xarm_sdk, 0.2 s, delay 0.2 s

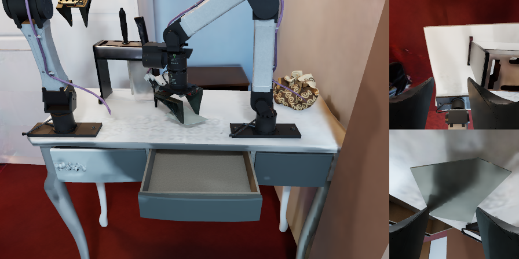R 29 -72 46, -1 -2 -100, 77 -63 1, 69. L 270 309 279, 47 -2 -88, -8 -100 -2, 50. Camera -810 -101 489, 86 1 -51, 1 -100 0
right.set_servo_cartesian([29.3, -71.9, 45.5, 179.7, 0.9, 50.8])
right.set_gripper_position(679)
left.set_servo_cartesian([270.4, 308.9, 278.6, -179.0, -28.3, -5.0])
left.set_gripper_position(490)

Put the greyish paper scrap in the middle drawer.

right.set_servo_cartesian([29.4, -71.8, 45.9, 179.7, 0.9, 51.0])
right.set_gripper_position(568)
left.set_servo_cartesian([267.7, 309.6, 282.2, -180.2, -28.6, -2.9])
left.set_gripper_position(493)
